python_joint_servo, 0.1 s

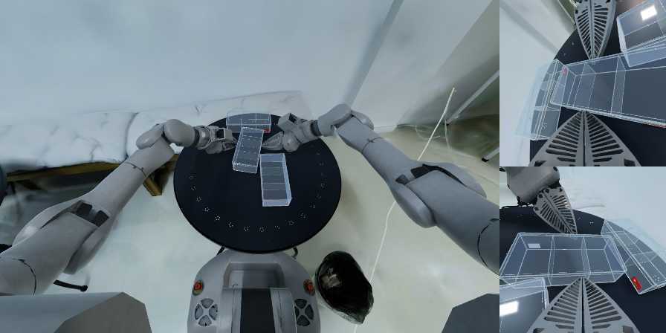R joints -16 -23 -33 -56 -5 -5 57, 637 -43 39, 28 67 -68, 95 -27 13, 0. L joints 31 28 27 -79 28 1 -45, 650 85 42, 52 -51 -68, -82 -10 -56, 0. Base. Head 0 54. Camera 48 24 685, 59 0 -80, 0 -100 1
right.servo_j([-0.282, -0.398, -0.575, -0.971, -0.096, -0.090, 1.003])
right.gripper.move(0.000)
left.servo_j([0.549, 0.496, 0.473, -1.386, 0.497, 0.017, -0.785])
left.gripper.move(0.000)
base.move(0.000, 0.000, 0.000)
head.move(0.000, 0.942)

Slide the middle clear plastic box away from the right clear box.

right.servo_j([-0.283, -0.388, -0.578, -0.987, -0.096, -0.091, 1.004])
left.servo_j([0.547, 0.499, 0.469, -1.375, 0.484, -0.023, -0.786])
head.move(0.000, 0.941)
